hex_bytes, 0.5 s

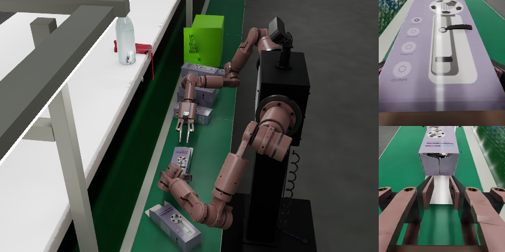R -26 1217 1655, -11 61 -78, -99 0 14, 25. L -50 1260 1456, 13 54 83, 99 0 -16, 78. Camera 1291, 0 56 83, 100 0 0

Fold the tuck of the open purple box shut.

83080B6C38058AC7EAB3C86B8047D48118C080215D
